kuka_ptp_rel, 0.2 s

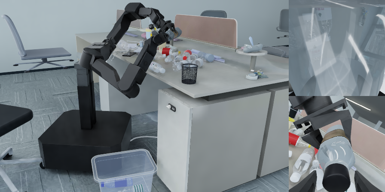R joints -67 33 26 -100 -63 29 40, 470 -77 961, 44 89 9, 78 -43 46, 50. L joints -38 -163 59 80 -117 38 24, 523 12 963, 68 -36 -64, 54 -34 77, 55. Camera 528 -1825 1189, -10 93 -34, 99 11 0

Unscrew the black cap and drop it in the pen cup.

R: PTP_REL {A1 0.04, A2 -0.01, A3 0.00, A4 0.09, A5 0.00, A6 0.10, A7 -0.06}
R: GRIP(49.8)
L: GRIP(43.6)
